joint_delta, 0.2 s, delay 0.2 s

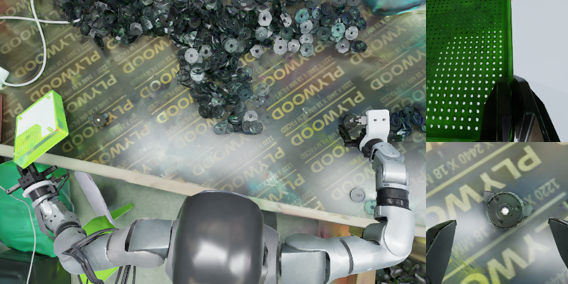R joints -28 -70 21 20 62 34 20, 311 -337 55, 61 9 -79, 14 -99 -1, 80. L joints 25 65 -4 43 76 45 21, 116 558 138, 74 67 -5, -66 74 10, 3. Camera 144 13 851, 10 6 -99, 12 -99 -5

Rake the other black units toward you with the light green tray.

R500500500500500500500501 L649414570437463565677497
